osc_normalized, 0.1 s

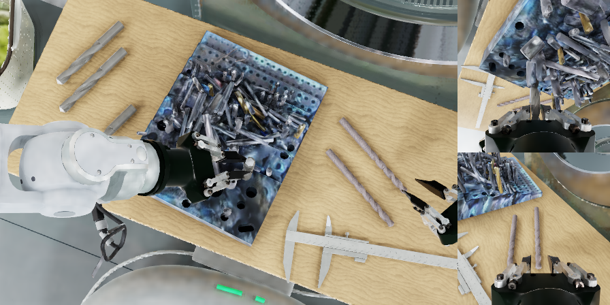R 436 -194 298, 36 61 -71, 86 -51 0, 27. L 361 66 387, 37 -59 -72, 85 53 0, 16. Camera 202 34 1221, 20 7 -98, 34 -94 0

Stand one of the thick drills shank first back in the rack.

[0.000, 0.000, 0.000, 0.000, 0.000, 0.000, 0.45, -0.002, -0.001, -0.005, 0.000, 0.000, 0.000, 1.00]
